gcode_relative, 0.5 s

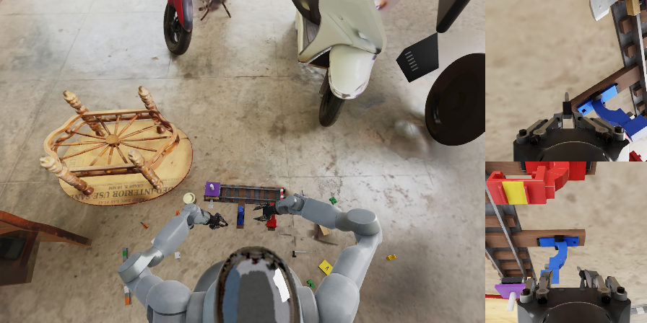R 440 -35 159, 4 67 -74, -100 6 0, 50. L 402 129 89, 3 -51 -86, 84 -46 31, 14. Camera 46 17 1541, 47 1 -88, 0 -100 -1

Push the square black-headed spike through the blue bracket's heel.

T1 G91 G1 X0.0 Y0.0 Z0.0 A0.0 B0.0 C0.0 S50.3
T2 G91 G1 X12.3 Y-42.2 Z6.0 A-6.5 B13.7 C11.6 S0.0
